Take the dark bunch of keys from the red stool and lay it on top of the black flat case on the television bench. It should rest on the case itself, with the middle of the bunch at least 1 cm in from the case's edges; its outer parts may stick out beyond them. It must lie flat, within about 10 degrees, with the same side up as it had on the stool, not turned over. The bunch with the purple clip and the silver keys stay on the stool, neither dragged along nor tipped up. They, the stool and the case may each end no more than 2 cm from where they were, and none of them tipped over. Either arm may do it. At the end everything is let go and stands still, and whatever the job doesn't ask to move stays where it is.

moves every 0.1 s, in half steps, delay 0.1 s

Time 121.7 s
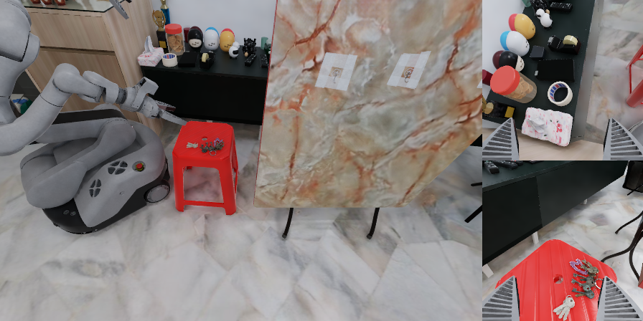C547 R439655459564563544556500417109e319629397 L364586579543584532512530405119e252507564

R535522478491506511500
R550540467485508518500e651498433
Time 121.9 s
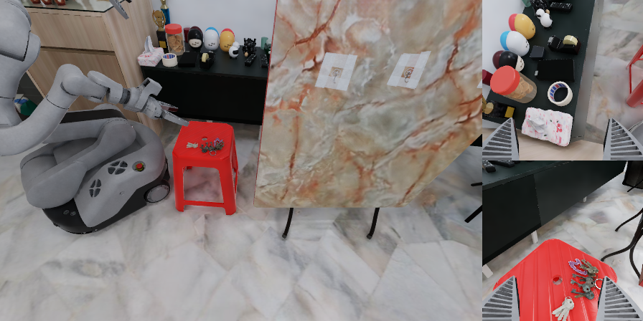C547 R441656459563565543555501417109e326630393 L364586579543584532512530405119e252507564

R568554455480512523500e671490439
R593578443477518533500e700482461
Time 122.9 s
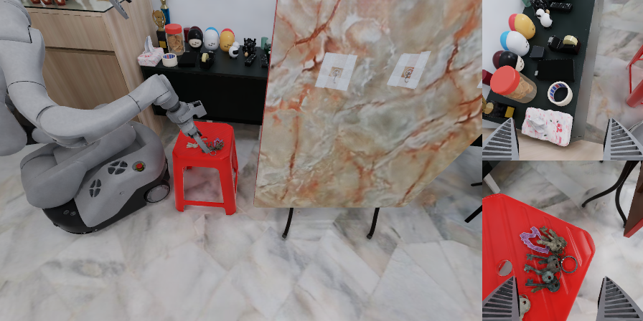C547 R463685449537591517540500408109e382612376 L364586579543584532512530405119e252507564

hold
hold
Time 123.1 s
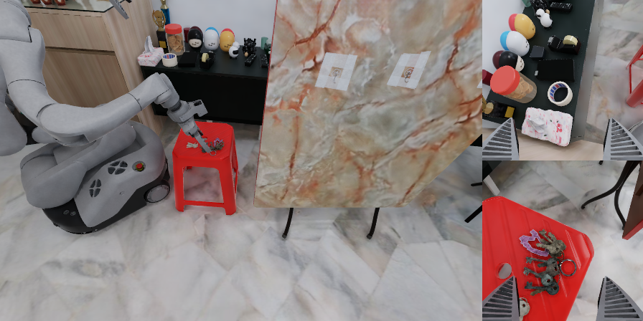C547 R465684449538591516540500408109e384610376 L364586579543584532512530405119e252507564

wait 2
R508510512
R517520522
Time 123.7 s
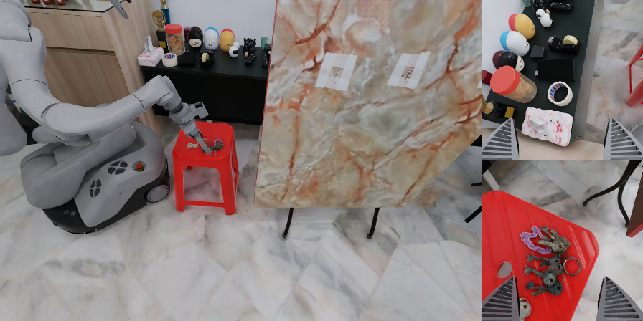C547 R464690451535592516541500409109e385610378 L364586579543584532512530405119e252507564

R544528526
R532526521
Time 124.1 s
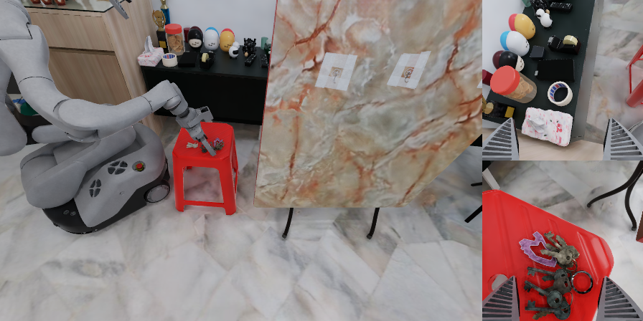C547 R469697456536592517542500409109e389610381 L364586579543584532512530405119e252507564

R508510506e510488497
R513500500
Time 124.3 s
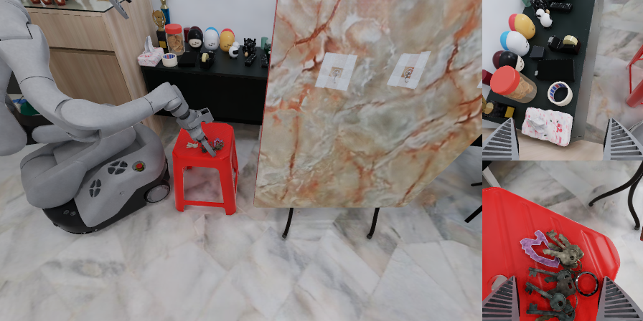C547 R469699457536592517542501409109e389610381 L364586579543584532512530405119e252507564

R508498499
R506498500
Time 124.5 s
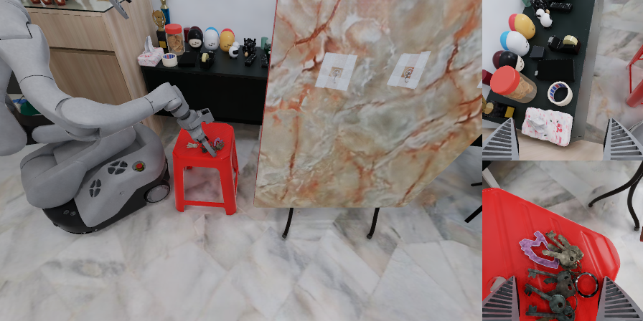C547 R470700457536591517541501409109e390610381 L364586579543584532512530405119e252507564

R506498500
R504498501
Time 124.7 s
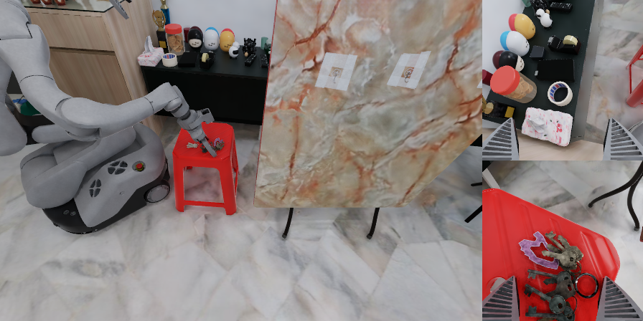C547 R470700457537591517541501409109e390610381 L364586579543584532512530405119e252507564

R504498501
R504498501
R504498501
R504498501
R506498500499500498495
R506496500500500500495
R504498501500500500490
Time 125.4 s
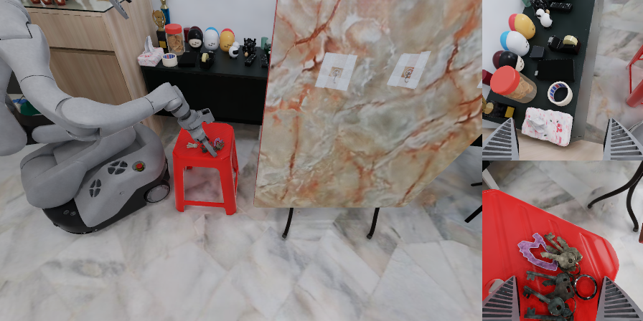C547 R471699457537591517541500409106e390610381 L364586579543584532512530405119e252507564

R502500499500500500490
R498500501500500500490
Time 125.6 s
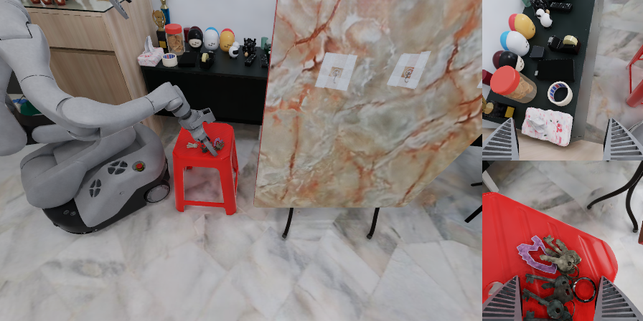C547 R471699457537591517541501409099e390609381 L364586579543584532512530405119e252507564

R498500501500500500490e507490496
R495498497498500501490e506486492
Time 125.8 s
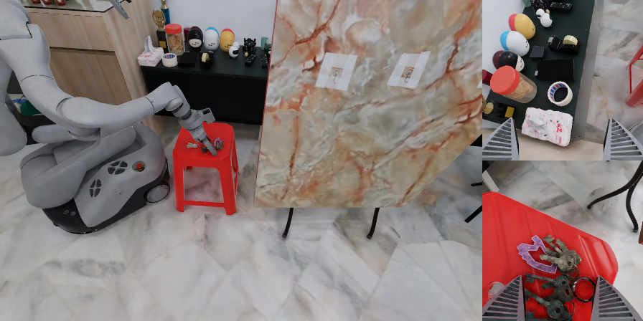C547 R471699457537591517541500409093e390609381 L364586579543584532512530405119e252507564

R492496496498498501490
R491490497500498500495
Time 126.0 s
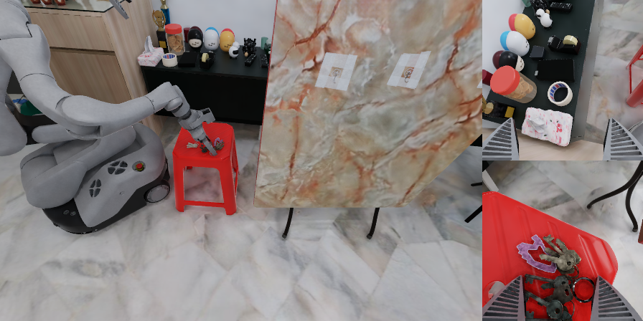C547 R471699456537591517541500409092e391608380 L364586579543584532512530405119e252507564

R490486495500500500495
R490470495500500500495
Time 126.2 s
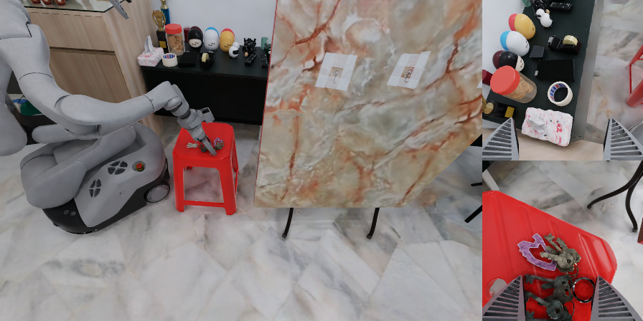C547 R470698456537591517541500409092e391607379 L364586579543584532512530405119e252507564

R492456494500500500505
R494456494
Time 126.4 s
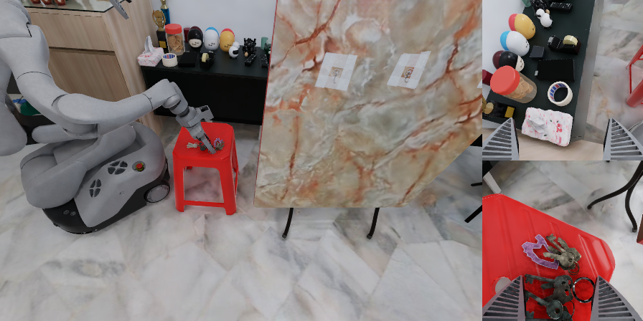C547 R470694456537591518541501409092e391605378 L364586579543584532512530405119e252507564

R493464492
R494480494
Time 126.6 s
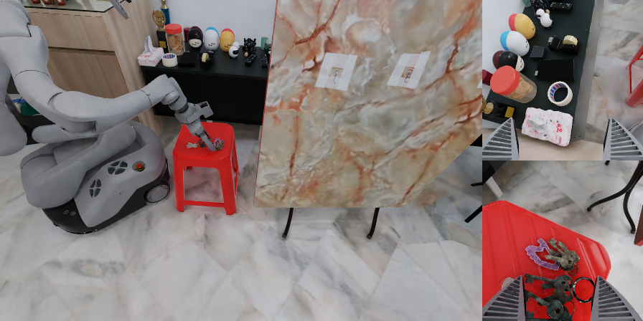C547 R469690456537591518541501409092e392603377 L364586579543584532512530405119e252507564

R494494496
R495500497
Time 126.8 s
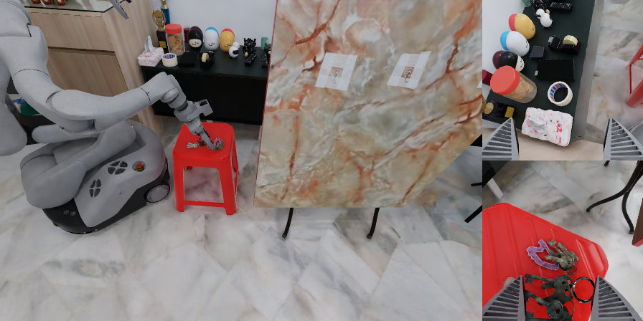C547 R469688456538591518541501409092e392602376 L364586579543584532512530405119e252507564

R497500497
R497500497
R497500497
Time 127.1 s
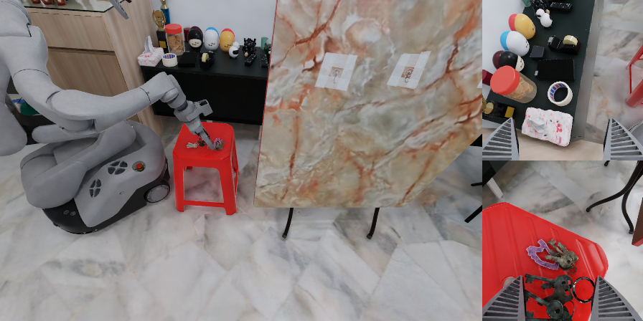C547 R469688456537591518541501409092e392602376 L364586579543584532512530405119e252507564

hold
hold
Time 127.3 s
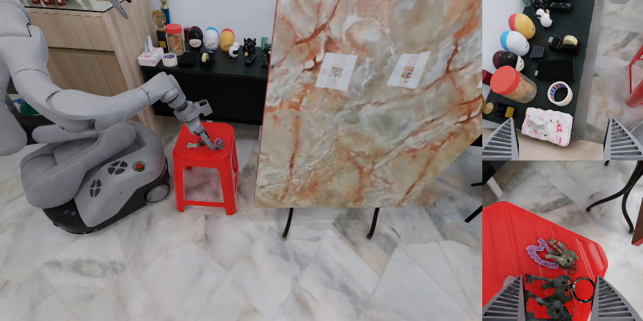C547 R469688456537591517541501409092e392602376 L364586579543584532512530405119e252507564

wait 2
R497494522499494498500
R493488544501488497500
R490474581504480494500
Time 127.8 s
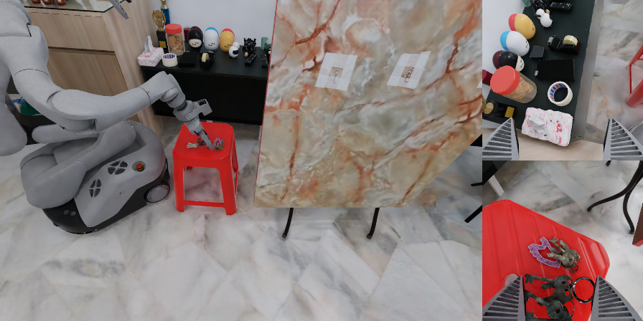C547 R468688457537591518544500410092e392603377 L364586579543584532512530405119e252507564

R487464605506474492500
R483450629507470489500
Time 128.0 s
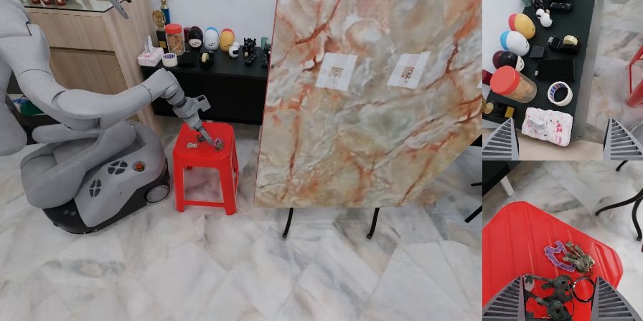C547 R466686465537591521550500413092e394604380 L364586579543584532512530405119e252507564

R480440639509470489500
R477434644510472491500e539510561
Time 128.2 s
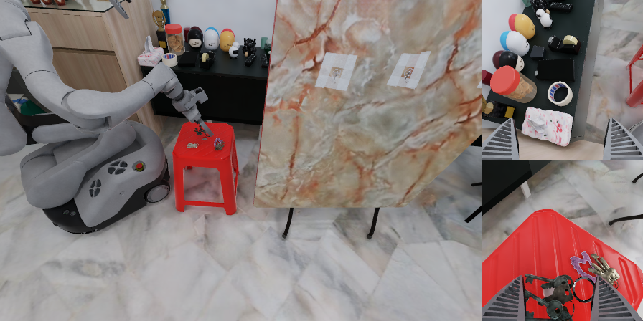C547 R463683477537589527559500419092e397606385 L364586579543584532512530405119e252507564

R474432641510472491500e542504566
R478422640510476491500
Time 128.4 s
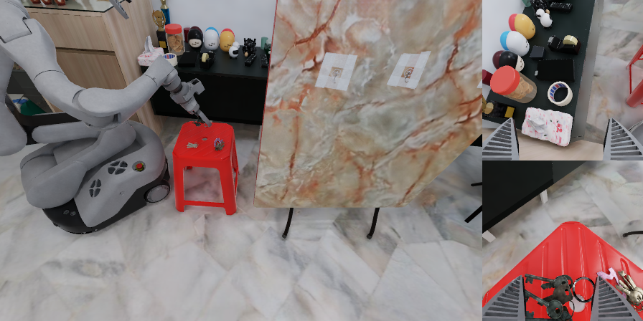C547 R459678490536588532567500425092e400607391 L364586579543584532512530405119e252507564

R471426639510478491500
R464428642510480493500
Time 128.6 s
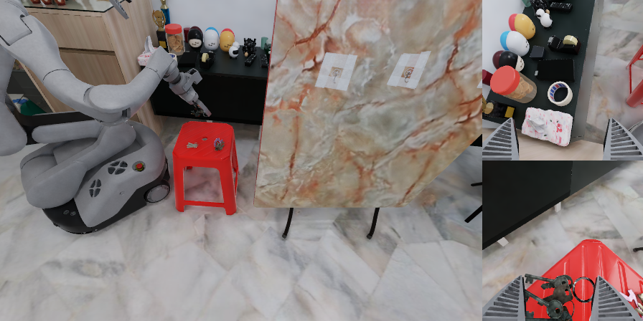C547 R456672502535586537572500431092e403608398 L364586579543584532512530405119e252507564

R461430639509480495500e551466574
R469424638508484493500
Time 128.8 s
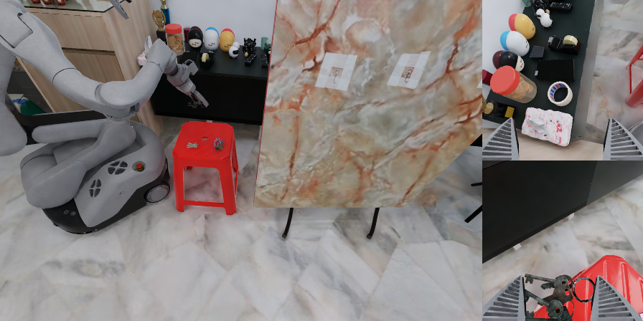C547 R450668515533585541578500437092e407608406 L364586579543584532512530405119e252507564

R480412639512488492500
R480410641512492492500
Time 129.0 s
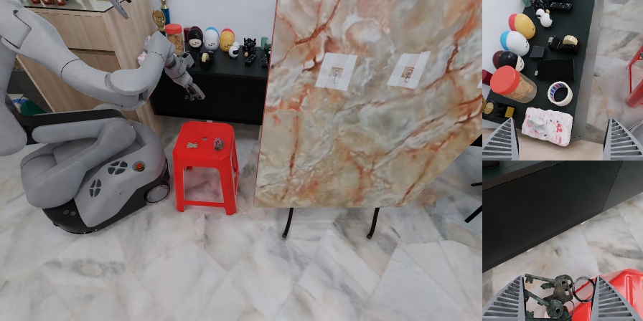C547 R445663527531584544581500442092e412603413 L364586579543584532512530405119e252507564

R469422640510492493500e551420593
R475412645510494493500
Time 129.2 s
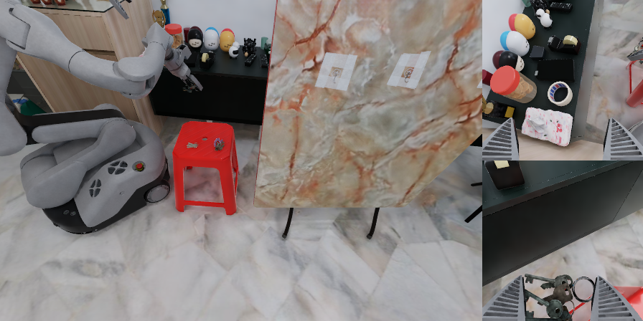C547 R441659539530583546583500445092e417597421 L364586579543584532512530405119e252507564

R470412648511494494500
R461428647509494495500
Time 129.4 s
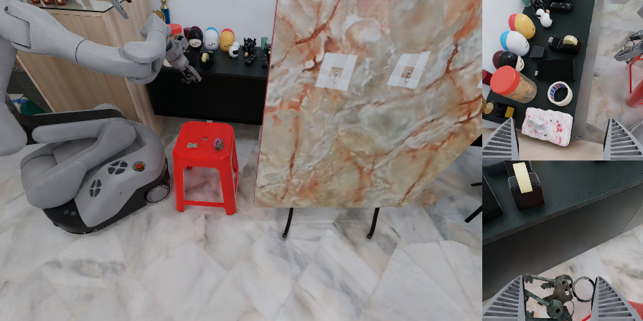C547 R438653552531582549584500447092e420591431 L364586579543584532512530405119e252507564

R456440644507494496500
R452454644505496496500e476450628
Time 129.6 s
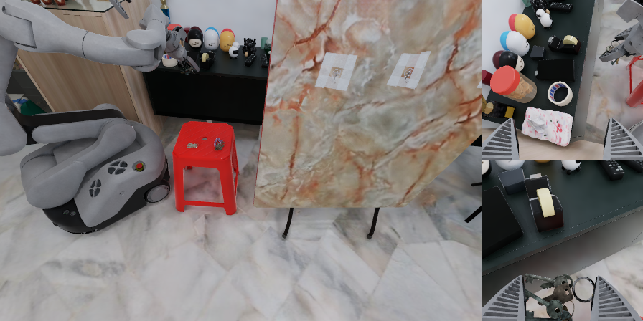C547 R435648562531581551585500448092e420587440 L364586579543584532512530405119e252507564

R447462643e461450628
R455462634
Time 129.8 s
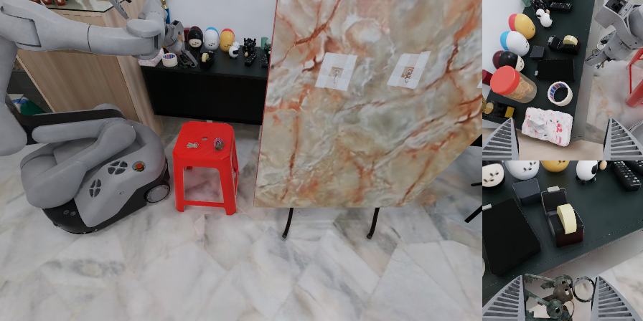C547 R429645578531580552586500449092e417583455 L364586579543584532512530405119e252507564

R457474621
R465490595
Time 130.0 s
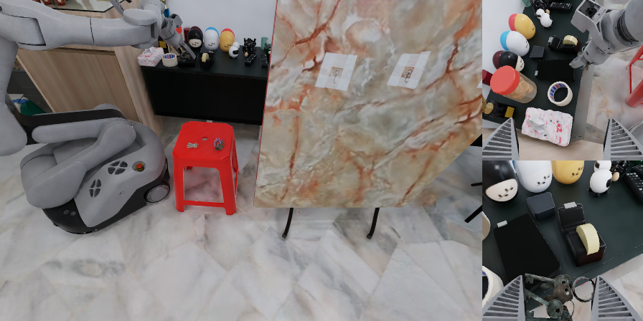C547 R425642591531579552586501449092e412579466 L364586579543584532512530405119e252507564

R472494576
R483496552e467474542
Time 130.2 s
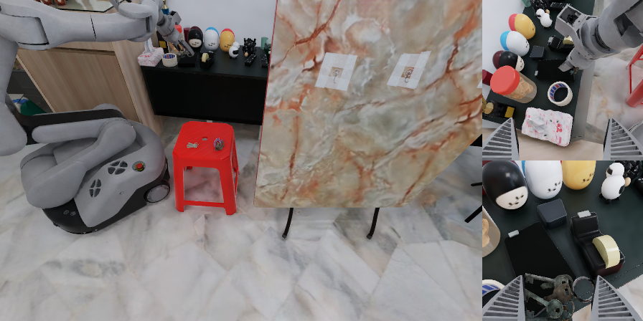C547 R422641599531579553586501449092e406577474 L364586579543584532512530405119e252507564

R488496535e479476528
R499486523
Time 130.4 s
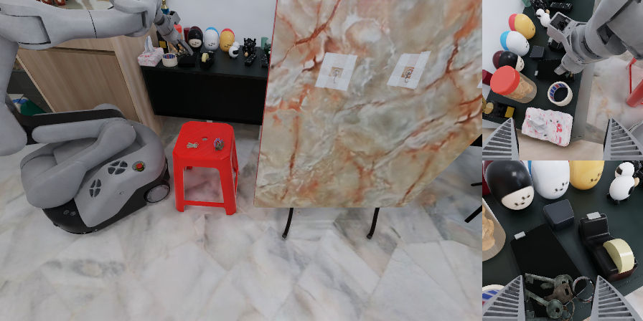C547 R420642603530580552586500449092e403575478 L364586579543584532512530405119e252507564

R500490513
R502496506
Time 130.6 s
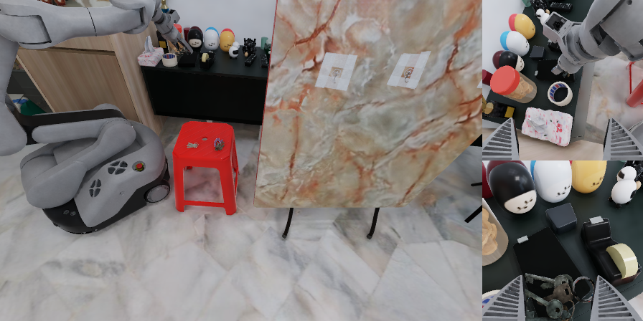C547 R420641605531579553586500449092e402574479 L364586579543584532512530405119e252507564

R503496503
R503496503
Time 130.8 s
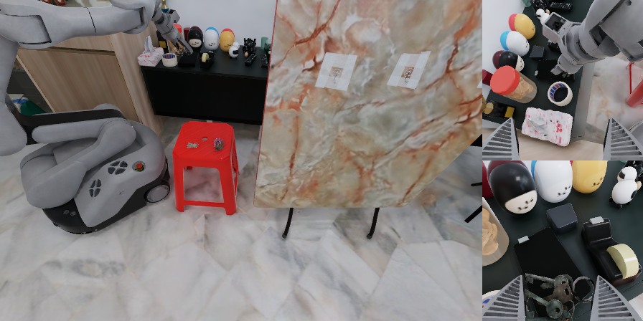C547 R420641605531579553586500449092e402574479 L364586579543584532512530405119e252507564

R503496503
R503498503
hold
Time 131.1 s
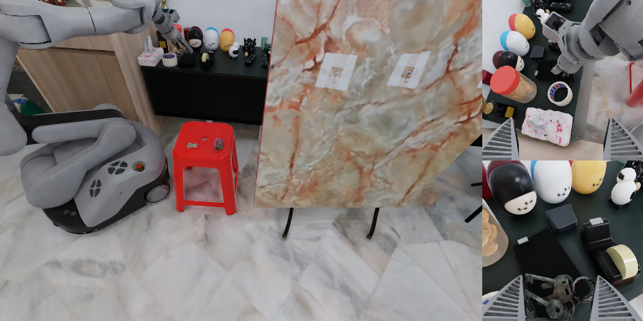C547 R420641605531579553586500449092e402574479 L364586579543584532512530405119e252507564

hold
hold
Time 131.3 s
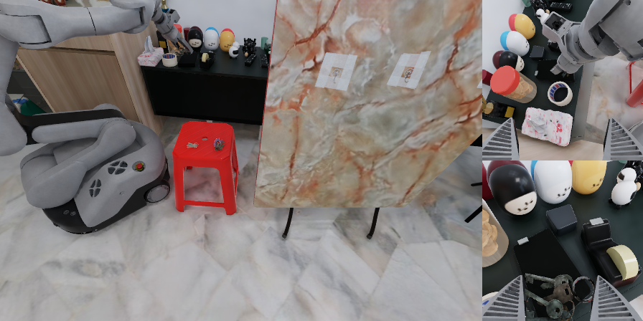C547 R420641605531579553586500449092e402574479 L364586579543584532512530405119e252507564

hold
R506508511
R512514519
R514530525
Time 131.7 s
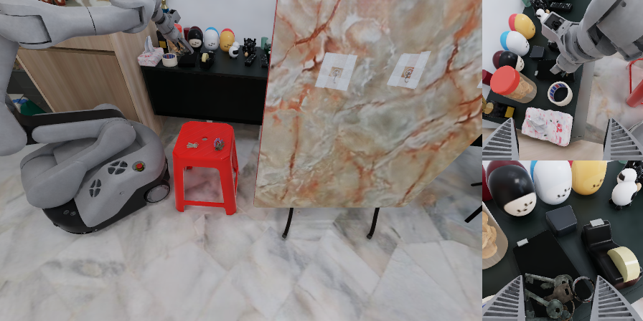C547 R421642607531579553586501449092e400574480 L364586579543584532512530405119e252507564

R513542527
R507546521
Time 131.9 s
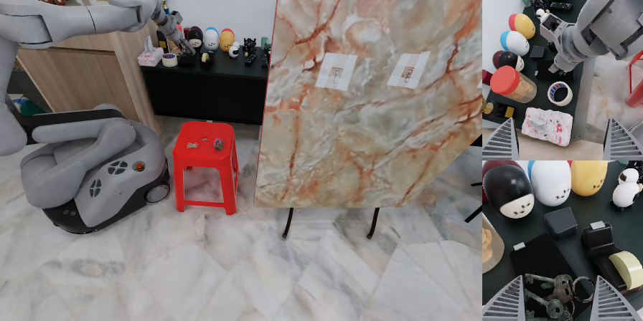C547 R424644610531578554586500449092e397574483 L364586579543584532512530405119e252507564

R499548511
R494540502
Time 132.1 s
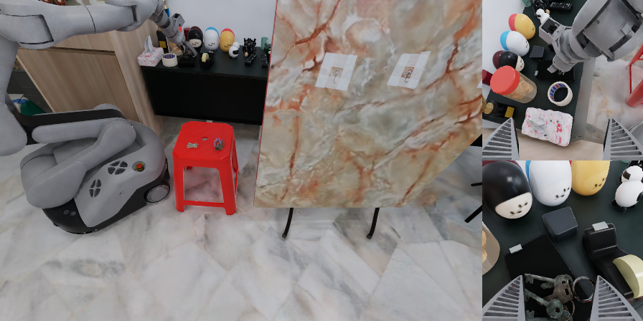C547 R425648612532578554586500449092e393575485 L364586579543584532512530405119e252507564

R493532498
R495522497
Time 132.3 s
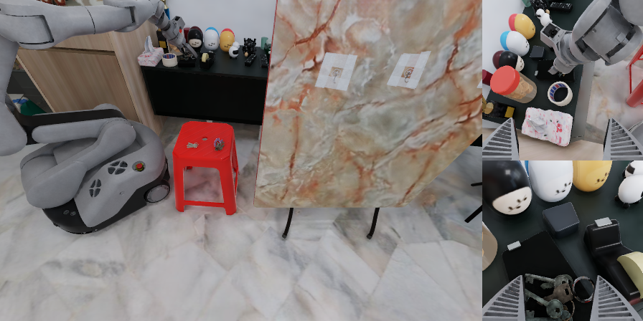C547 R424651612531578553586500449092e391576486 L364586579543584532512530405119e252507564

R497516497
R499512496
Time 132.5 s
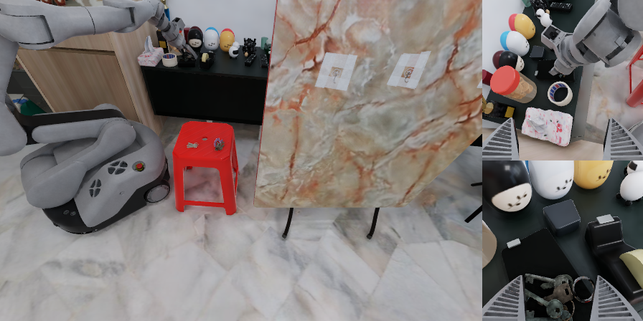C547 R424652612531579553586500449092e390577486 L364586579543584532512530405119e252507564

R499510498
R497508499
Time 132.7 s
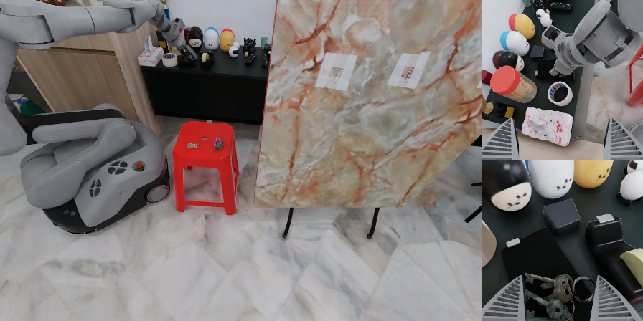C547 R424653612531579553586500449092e390577486 L364586579543584532512530405119e252507564

R497506497
R497506497
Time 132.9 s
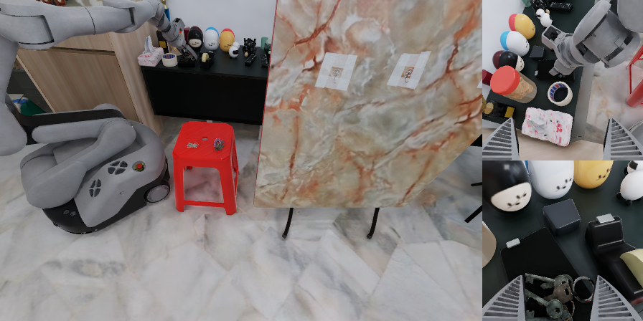C547 R424653613531579553586500449092e390577486 L364586579543584532512530405119e252507564

R499506496
R499506496
